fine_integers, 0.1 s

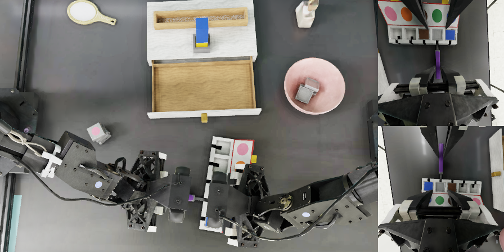R -142 -55 44, 7 50 -87, 100 -10 3, 44. L -129 64 26, -5 -41 -91, -100 10 1, 13. Camera -164 -9 804, 23 4 -97, 3 -100 -4
-14184,-5471,4405,-20300,-18598,-5747,4365,-12919,6387,2616,18809,-20708,3963,1343

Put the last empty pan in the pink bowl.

-14245,-4434,5615,-20168,-18265,-5963,4456,-13325,6095,2737,18764,-20747,4058,0
